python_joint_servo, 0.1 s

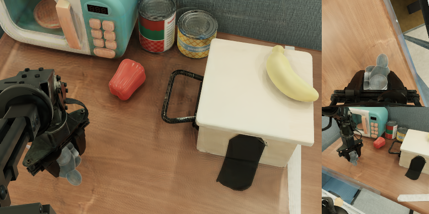R joints 24 -2 37 5 53 -46, 221 104 64, -1 1 -100, -92 38 2, 37. Camera 16 -90 579, 52 15 -84, 28 -96 0
arm.servo_j([0.415, -0.037, 0.649, 0.091, 0.932, -0.802])
arm.gripper.move(0.037)

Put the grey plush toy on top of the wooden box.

arm.servo_j([0.413, -0.058, 0.655, 0.085, 0.917, -0.799])
arm.gripper.move(0.022)
